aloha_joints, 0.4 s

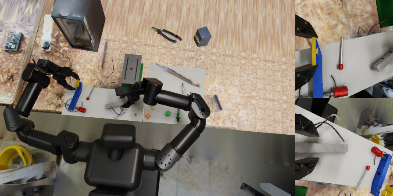R joints -89 -37 79 -123 -48 57 50, 330 50 67, -17 49 -85, 94 33 0, 49. L joints -57 79 -48 -97 19 6 -93, 406 362 72, -9 -43 -90, -98 19 0, 60. Camera -20 -146 1445, 28 3 -96, 13 -99 0
[-0.995, 1.372, -0.835, -1.684, 0.335, 0.104, -1.625, 0.58, -1.546, -0.648, 1.373, -2.145, -0.843, 0.998, 0.876, 0.48]

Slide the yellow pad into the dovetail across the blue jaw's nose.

[-1.048, 1.387, -0.907, -1.676, 0.348, 0.081, -1.602, 0.19, -1.527, -0.637, 1.363, -2.140, -0.856, 0.998, 0.851, 0.48]
